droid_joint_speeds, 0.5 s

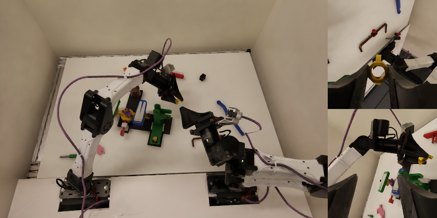R joints 76 34 27 18 62 42, 189 -120 313, 97 24 9, 22 -58 -78, 66. L joints -35 133 120 -50 45 -44, 341 -100 157, -13 -76 -63, 1 -64 77, 31. Camera -169 -24 945, 51 -1 -86, -4 -100 -1

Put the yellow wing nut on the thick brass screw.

[0.02, 0.15, 0.26, -0.23, 0.06, 0.24, 0.19, -0.04, -0.17, -0.05, -0.15, 0.39, -0.98, 0.79]
